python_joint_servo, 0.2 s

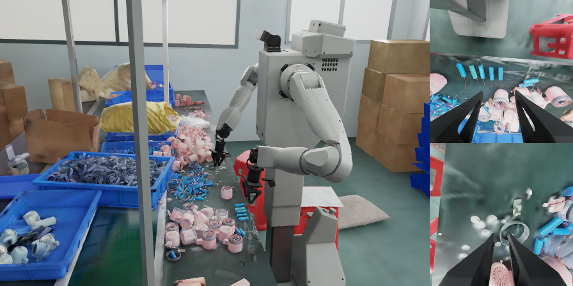R joints -18 -81 72 111 24 -14 35, 303 -401 22, 15 6 -99, 90 41 16, 26. L joints -2 68 -53 -136 -73 -17 70, 225 215 113, 16 0 -99, -6 100 -1, 59. Camera 546 1735 947, -10 -93 -34, -99 11 0
right.servo_j([-0.316, -1.420, 1.263, 1.946, 0.416, -0.244, 0.613])
right.gripper.move(0.026)
left.servo_j([-0.039, 1.196, -0.934, -2.378, -1.269, -0.303, 1.214])
left.gripper.move(0.059)

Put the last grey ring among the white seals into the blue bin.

right.servo_j([-0.313, -1.409, 1.266, 1.932, 0.420, -0.242, 0.607])
right.gripper.move(0.014)
left.gripper.move(0.060)
